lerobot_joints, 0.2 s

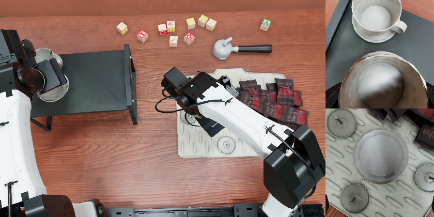R joints 41 107 84 -70 22 97, 299 -88 126, 20 -33 -92, -84 -54 0, 100. L joints 17 88 90 -63 0 -8, 356 357 263, 47 13 -87, 40 -91 8, 75. Camera 25 36 895, 35 2 -94, -3 -100 -3
{"right_j1.pos": 40.6, "right_j2.pos": 106.8, "right_j3.pos": 84.1, "right_j4.pos": -70.3, "right_j5.pos": 22.3, "right_j6.pos": 97.1, "right_grip.pos": 100, "left_j1.pos": 16.9, "left_j2.pos": 87.9, "left_j3.pos": 89.9, "left_j4.pos": -62.8, "left_j5.pos": 0.2, "left_j6.pos": -7.9, "left_grip.pos": 75}

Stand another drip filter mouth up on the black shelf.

{"right_j1.pos": 39.0, "right_j2.pos": 108.9, "right_j3.pos": 83.8, "right_j4.pos": -69.1, "right_j5.pos": 24.2, "right_j6.pos": 97.8, "right_grip.pos": 100, "left_j1.pos": 18.3, "left_j2.pos": 85.8, "left_j3.pos": 88.4, "left_j4.pos": -60.5, "left_j5.pos": -2.5, "left_j6.pos": -4.7, "left_grip.pos": 34}
